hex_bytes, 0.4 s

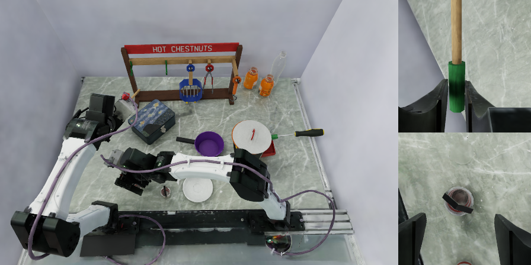R -208 854 311, -63 76 17, 24 -1 97, 66. L -312 721 451, -18 74 65, 73 54 -41, 15. Camera 953, 3 85 52, 100 -3 0

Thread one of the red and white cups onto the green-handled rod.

8047FD8017F7804809426800800800800800800FFF
